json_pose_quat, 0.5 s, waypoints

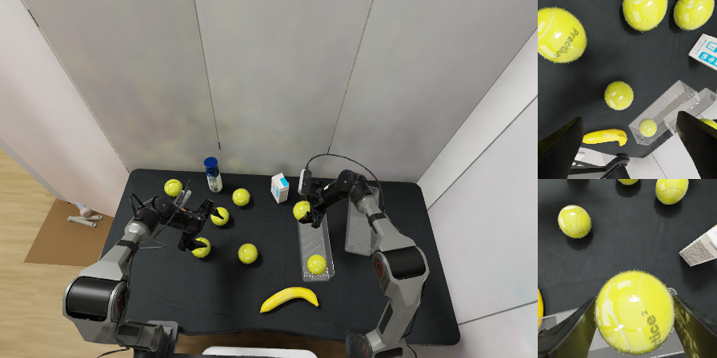R 381 -117 170, 4 48 -88, 99 -13 -3, 64. L 299 173 172, 15 -51 -84, 77 -47 43, 92. Camera -91 0 1060, 55 0 -83, 4 -100 2
{"right": {"position": [0.381, -0.117, 0.170], "rotation": [0.176, -0.732, -0.634, -0.177], "gripper": 0.064}, "left": {"position": [0.299, 0.173, 0.172], "rotation": [0.275, 0.856, 0.435, -0.051], "gripper": 0.092}}

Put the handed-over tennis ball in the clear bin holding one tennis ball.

{"right": {"position": [0.402, -0.160, 0.148], "rotation": [0.034, -0.702, -0.701, -0.120], "gripper": 0.049}, "left": {"position": [0.291, 0.227, 0.126], "rotation": [0.151, 0.856, 0.490, -0.064]}}
